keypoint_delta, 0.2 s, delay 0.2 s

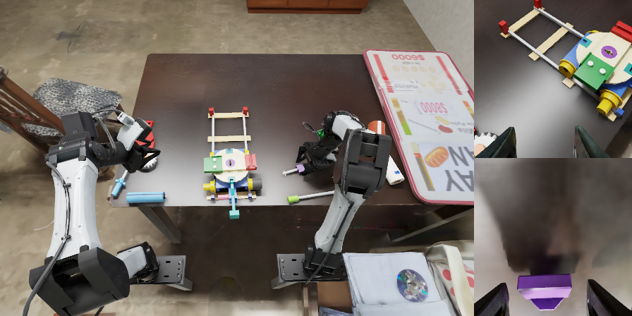R 260 817 449, -39 92 -11, 27 0 -96, 54. L -235 596 385, 55 62 56, 71 0 -70, 41. Camera 843, 1 86 51, 100 -2 0

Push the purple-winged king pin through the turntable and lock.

R497507499504502497500502506 L500500500
